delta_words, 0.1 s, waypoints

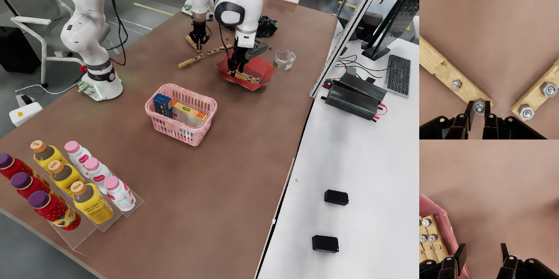R 174 673 906, -1 100 0, -74 -1 -67, 50. L -15 815 1339, 3 100 1, 96 -2 -28, 19. Camera 852, 5 80 59, 100 -6 0

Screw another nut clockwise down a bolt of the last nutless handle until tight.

R right 0 tipaway 0 open 1 L left 2 down 4 away 2 tipaway 1 close 19
